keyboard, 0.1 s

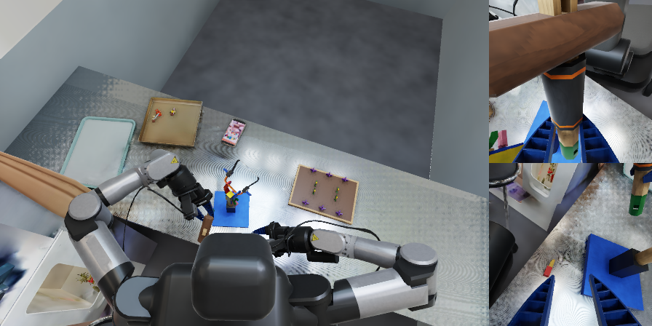R 59 1061 183, -79 61 10, -17 -37 91, 39. L -115 999 250, 47 72 -51, -88 30 -38, 24. Camera 1193, 2 90 43, 100 -2 0

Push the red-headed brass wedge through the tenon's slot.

R> f4 s1 k1 e1 l1 x1 L> a1 f1 s1 x24
